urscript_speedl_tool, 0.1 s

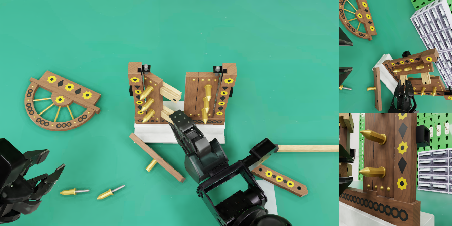R 16 731 409, -53 -1 85, 0 100 2, 21. L -208 647 273, 42 57 71, 75 22 -62, 32. Camera 832, 0 86 50, 100 0 0

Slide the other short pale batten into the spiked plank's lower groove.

speedl(in_tool([-0.002, -0.001, -0.011, 0.02, -0.03, 0.00]), a=5) # right
rq_move(255) # right
speedl(in_tool([0.000, 0.000, 0.000, 0.00, 0.00, 0.00]), a=5) # left
rq_move(176) # left
